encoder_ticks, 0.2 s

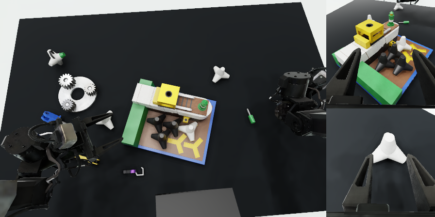R joints 2 102 -57 -27 -47 36, 457 -434 67, 51 -70 -50, -81 -59 1, 39. L joints -5 90 -26 -76 -63 16, 346 161 179, 37 -92 -9, -93 -37 -3, 63. Camera 230 41 677, 30 -2 -95, -7 -100 0
2070,3206,1394,1746,1517,2456,39,1986,3076,1756,1183,1331,2233,63

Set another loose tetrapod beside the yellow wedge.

2066,3211,1391,1741,1521,2455,39,1986,3076,1756,1183,1331,2233,63
